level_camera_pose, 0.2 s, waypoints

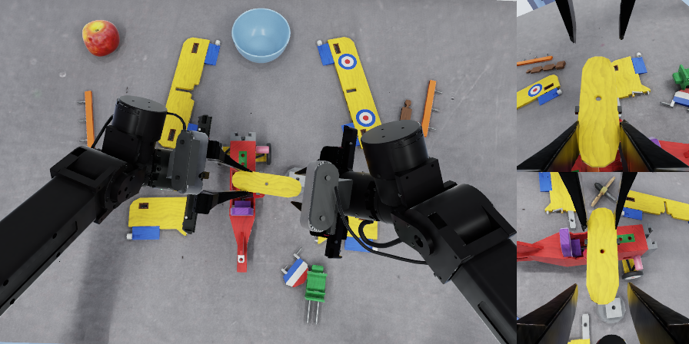R 65 577 174, -60 73 32, 16 -28 95, 41. L -22 609 195, 88 47 2, -15 31 -94, 31. Camera 766, 0 95 32, 100 0 0
R516644294440573532516472595041 L494652299588547502485531406031

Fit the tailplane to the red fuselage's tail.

R517645293440574531515472595040 L494652299588547502485531406020
